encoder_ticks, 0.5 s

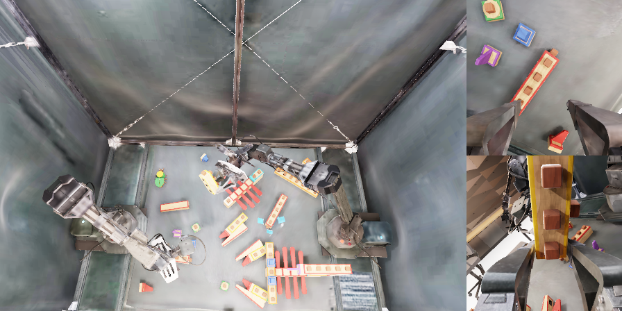R joints -35 34 -9 94 87 -83, 115 71 242, -77 64 3, 52 66 -54, 30. L joints -33 -12 35 7 64 -65, -133 229 123, 6 -10 -99, -88 -48 0, 54. Camera -220 17 1235, 43 -1 -90, 2 -100 2
1649,2440,1945,3115,3037,1100,30,1678,1912,2447,2132,2776,1305,54

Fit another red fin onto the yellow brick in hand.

1649,2440,1945,3115,3037,1100,0,1612,1975,2434,2013,2825,1406,56
